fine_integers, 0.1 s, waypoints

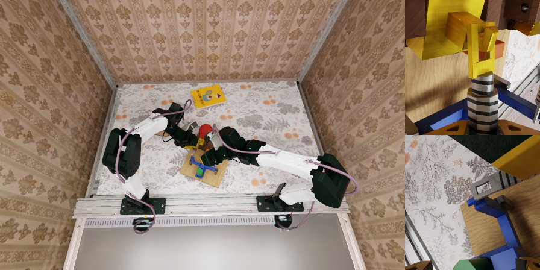R 178 19 151, 14 74 -66, 67 -56 -49, 47. L 246 67 112, -25 -66 -71, -16 -69 70, 14. Camera -169 16 958, 49 2 -87, -1 -100 -3
17803,1857,15086,-22147,-7796,-5401,4704,24629,6719,11247,23463,-3173,-2188,1414

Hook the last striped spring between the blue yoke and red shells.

17763,1836,15097,-22103,-7799,-5463,4762,23405,7039,11658,23699,-3003,-2522,1032
